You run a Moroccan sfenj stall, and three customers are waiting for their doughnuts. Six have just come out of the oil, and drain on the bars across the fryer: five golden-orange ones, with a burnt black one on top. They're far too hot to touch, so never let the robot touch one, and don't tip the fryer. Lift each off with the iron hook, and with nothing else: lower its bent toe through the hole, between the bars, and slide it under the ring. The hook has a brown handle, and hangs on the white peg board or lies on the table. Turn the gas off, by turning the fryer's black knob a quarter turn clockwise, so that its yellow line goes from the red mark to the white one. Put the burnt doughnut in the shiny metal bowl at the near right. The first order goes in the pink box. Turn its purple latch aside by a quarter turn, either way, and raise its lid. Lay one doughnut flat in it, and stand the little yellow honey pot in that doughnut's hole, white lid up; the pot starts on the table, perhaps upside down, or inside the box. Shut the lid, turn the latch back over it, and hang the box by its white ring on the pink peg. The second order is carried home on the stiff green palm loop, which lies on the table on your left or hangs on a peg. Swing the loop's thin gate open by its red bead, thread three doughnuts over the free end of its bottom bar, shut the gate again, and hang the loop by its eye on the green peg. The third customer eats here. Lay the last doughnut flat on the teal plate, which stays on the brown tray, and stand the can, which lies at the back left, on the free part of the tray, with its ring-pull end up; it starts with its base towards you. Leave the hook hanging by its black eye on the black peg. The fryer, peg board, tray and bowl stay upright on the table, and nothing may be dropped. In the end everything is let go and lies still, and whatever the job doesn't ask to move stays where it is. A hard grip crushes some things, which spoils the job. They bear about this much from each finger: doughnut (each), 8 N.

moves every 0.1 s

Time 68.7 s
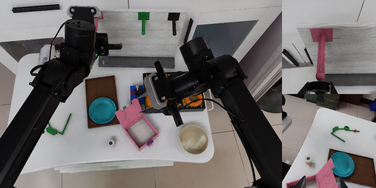C568 R500639296415548479470488595038 L468633347501555583600500499025

L500501482500504502490
L504500472499511504490
L508499468499518506490
L510502466499522507490
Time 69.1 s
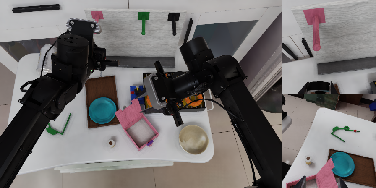C568 R500639296415548479470488595038 L468633336510557582599505485025

L511504466499523508490
L512504466499523508490
L513504465498523508490
L513506464498523508490
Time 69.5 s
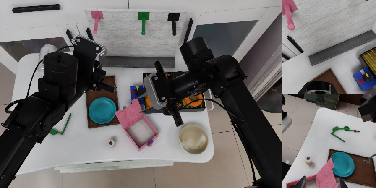C568 R500639296415548479470488595038 L472634323526559576591513460025

L513508463497523508490
L512509463497523508490
L512509463497523508490
R489504499501497503500 L512509462497524508490
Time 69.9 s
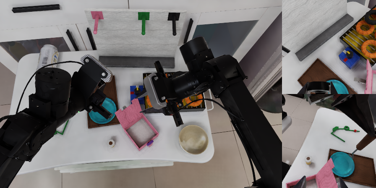C568 R500639296415548479470488595038 L475635311538563568578518440025

R479507498502493506500 L512509462497523508490
R482506497501494505500 L508508474497516506490
R484505498501494505500 L507507478497514505490
R485502498502495506500 L507507478497514505490
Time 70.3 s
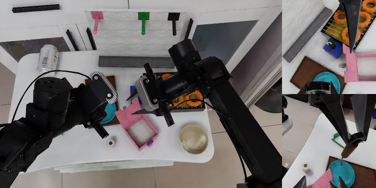C568 R494641295414544474464485592038 L478637301546568557562522424025

R484505498502494506500 L507506476497514504490
R487503498501495504500 L506506481498511503490
R489503499501496504500 L505506486498508502490
R490502498501497504500 L504505490498506502490
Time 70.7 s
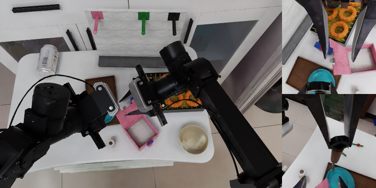C568 R490643295414540470460482590038 L479638295549570551552524418025

R490501498501497504500 L503504491498506501490
R491502498501497503500 L503503491498505501490
R492502498500497503500 L504503491498505501490
R491501499501497503500 L503504491497505501490
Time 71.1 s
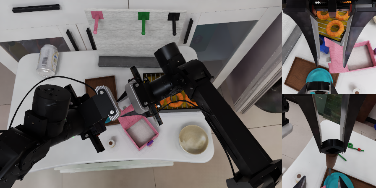C568 R486645294413538467458480589038 L480638293550571549548524416025

R492501499501497503500 L503504492497505501490
R495500499501497502500 L503502493498504500490
R497499499 L503501496499503500490
R499499498 L503501497
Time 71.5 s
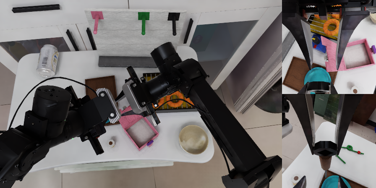C568 R485645294414537465456478587038 L480639292551572547546524414025

R499499498 L503501497
R499499498 L502501497
R499499498 L502501497
L501501499
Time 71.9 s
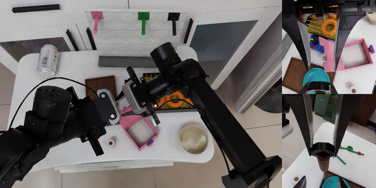C568 R484645294414536465456478587038 L481639291552572546544523413025

hold
hold
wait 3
R492504497499501500500
R485506494
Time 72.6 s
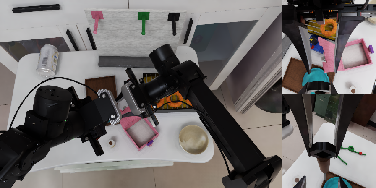C568 R484646294414536464456479587038 L481639291552573545544523413025

R487503495
R489499498
R491500499502503500500
R490502499502503499500
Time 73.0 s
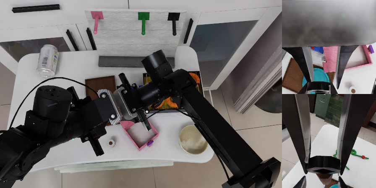C568 R478648291413535464456480587038 L481639291552573545544523413025

R490500499502502499500
R495499501
R497500502
R495501501
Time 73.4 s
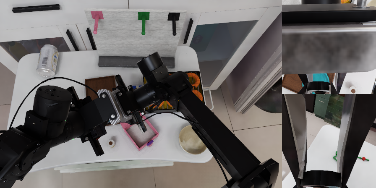C568 R476649290413535464456480588038 L481639291552573545544523413025

R493501500
R494500500
R497500502
R499500502
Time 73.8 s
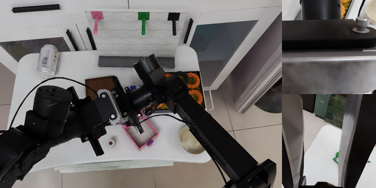C568 R474650289413535464456480587038 L481639291552573545544523413025

R499499502502502500463
R500498502502502500463
R500496503502502500477
R500496502501501499486
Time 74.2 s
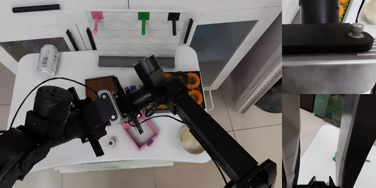C568 R474650289413535465456480588016 L481639291552573544543522413025

R500496502501501499486
R500497501501501500486
hold
hold
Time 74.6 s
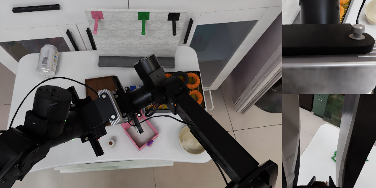C568 R474650290413536466457479588016 L481638291553572545543523413025

hold
hold
L500501500500499500516
L500501500499499500516
L500501500499500500513
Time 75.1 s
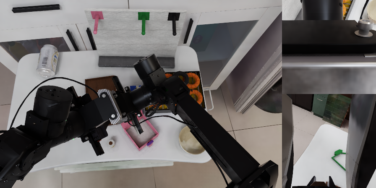C568 R474650290413536466457480588016 L481639291551573546544523413038

L501499499
L501498498
L501498498
hold
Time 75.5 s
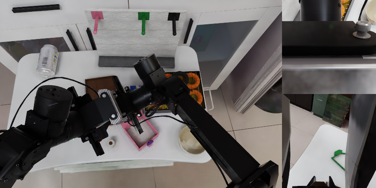C568 R474649290413536466457479588016 L481639291552573545544522413039

hold
hold
hold
hold
L497496497
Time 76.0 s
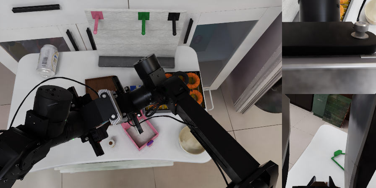C568 R474649289413536466457479588016 L481639291552573544543522413039

L493491494
R506490508499507501490 L487483489
R512480515498515502490 L483477485
R515470521498520502490 L482490490497492499495
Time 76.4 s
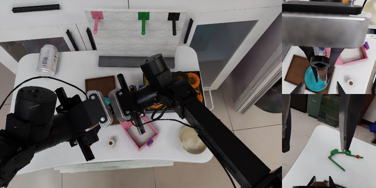C568 R476647291410534471463480591016 L477633288552572545544522413039

R514468524499522502490 L483506496493485498495
R513472524498522501490 L482516501491480498500
R514474524497523501490 L481516503491479498500
R515474524497523502490 L481513504492478497500
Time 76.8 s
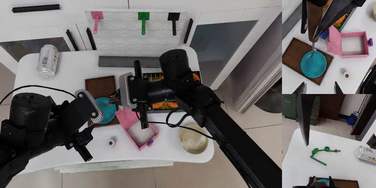C568 R482634299405531498491480598016 L470637287544576548563512423035

R515473524497523502490 L481513504492478497500
R516473524497523502490 L481514504492478497500
R516473524497523502490 L481514504492478497500
R517473525497523502490 L481514504492478498500
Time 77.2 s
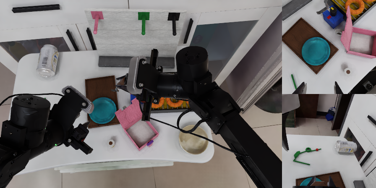C568 R488624306407529522517483597016 L464642288533580550581503441035

R517472525497524503490 L481514503492478498500
R518471524498524503490 L481516502491478498500
R520471525498524503490 L480517502490478498500
R525479524498523503490 L480517502491478498500
